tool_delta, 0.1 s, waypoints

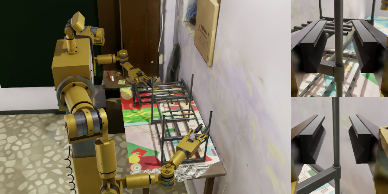R 312 1104 1323, 57 0 82, 82 0 -57, 26. L 24 1141 1785, 49 2 -87, -87 -1 -49, 27. Camera 1426, 0 56 83, 100 0 0

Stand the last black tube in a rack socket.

R498498501500500500502 L530501467500499501501
